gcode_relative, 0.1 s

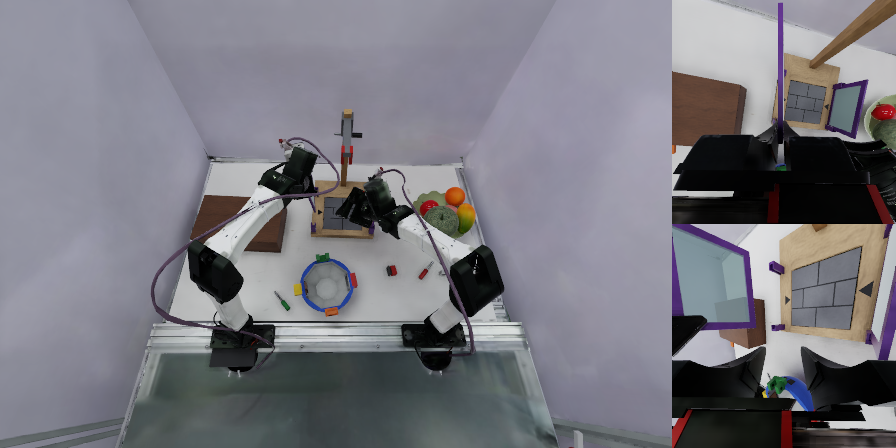R 366 -29 172, 61 48 -64, -4 -78 -62, 60. L 417 104 243, 72 -5 -70, 12 -97 19, 6. Camera -132 25 973, 50 -2 -87, -1 -100 2

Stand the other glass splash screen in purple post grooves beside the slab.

T1 G91 G1 X0.0 Y0.0 Z0.0 A0.0 B0.0 C0.0 S60.4
T2 G91 G1 X0.3 Y-1.6 Z-0.7 A2.0 B1.0 C-1.7 S0.0
